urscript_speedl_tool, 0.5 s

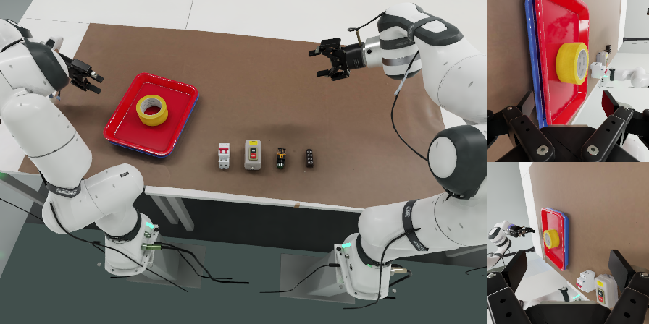R 245 730 737, -83 51 24, 48 86 -14, 87. L -503 851 736, 84 50 -23, 47 -87 -17, 88. Camera 988, 2 89 45, 100 -2 0

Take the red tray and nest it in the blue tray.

speedl(in_tool([-0.001, 0.001, 0.000, 0.00, 0.00, 0.00]), a=5) # right
rq_move(1) # right
speedl(in_tool([0.000, 0.000, 0.000, 0.00, 0.00, 0.00]), a=5) # left
rq_move(1) # left
